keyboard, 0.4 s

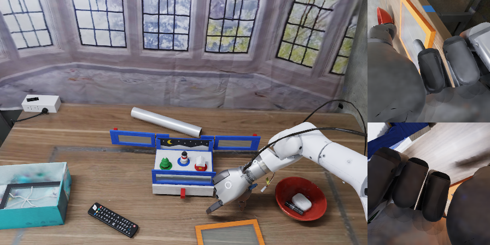R 157 876 540, -2 96 26, 99 -1 13, 91, tips -64 -109 235, -61 -221 235, -17 -140 136, 2 -141 135, 18 -144 125. L 46 850 311, 99 14 -2, -11 82 56, 31, tips -60 144 228, -59 184 227, -28 144 137, -6 148 132, 11 151 128. Camera 918, 2 69 72, 100 -3 0

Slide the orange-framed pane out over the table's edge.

R> z3 L> d11 f11 s10 k11 q10 l7 z2
